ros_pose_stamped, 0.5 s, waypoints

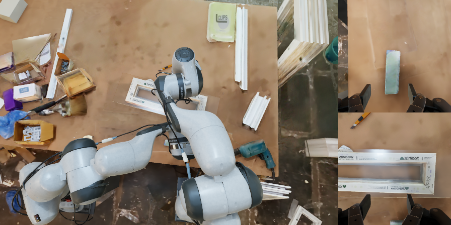R 541 -206 273, 0 0 -100, -18 -98 0, 65. L 264 -232 94, 4 30 -95, 99 -14 -1, 66. Camera 172 -177 1253, 24 1 -97, 8 -100 1
right_pose: {position: {x: 0.5410, y: -0.2058, z: 0.2732}, orientation: {x: 0.996, y: -0.091, z: 0.002, w: 0.002}}
right_gripper: {position: 0.0653}
left_pose: {position: {x: 0.2640, y: -0.2322, z: 0.0935}, orientation: {x: -0.746, y: -0.649, z: -0.112, w: 0.101}}
left_gripper: {position: 0.0663}

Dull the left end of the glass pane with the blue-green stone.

right_gripper: {position: 0.0658}
left_pose: {position: {x: 0.2692, y: -0.2120, z: 0.0231}, orientation: {x: -0.751, y: -0.644, z: -0.111, w: 0.097}}
left_gripper: {position: 0.0669}
